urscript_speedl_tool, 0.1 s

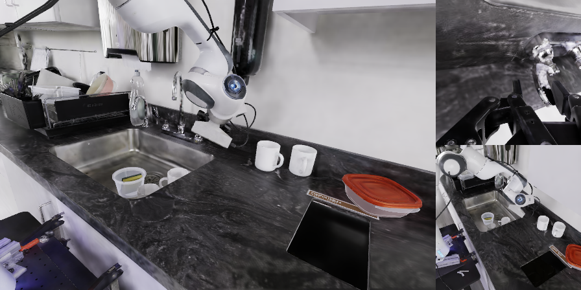R -12 265 856, -17 60 78, -92 -39 9, 40. Camera 497, 3 36 93, 100 -7 0

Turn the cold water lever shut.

speedl(in_tool([-0.008, 0.031, -0.076, 0.00, 0.00, 0.00]), a=5)
rq_move(142)
